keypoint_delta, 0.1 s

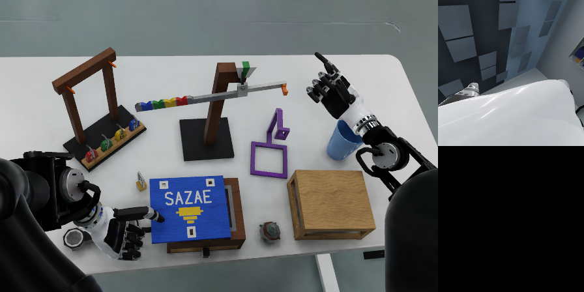R 307 654 617, -48 -71 52, 3 58 82, 94, tips -44 97 190, -35 204 195, -49 123 148, -68 130 137, -88 137 128. L -19 821 292, 89 27 36, -25 96 -11, 36, tips 36 108 189, 39 180 201, 43 125 148, 65 130 140, 85 134 133. Camera 850, 11 86 51, 99 -13 0

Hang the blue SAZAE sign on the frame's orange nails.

L500499500509468504491536496t501510499i500485498
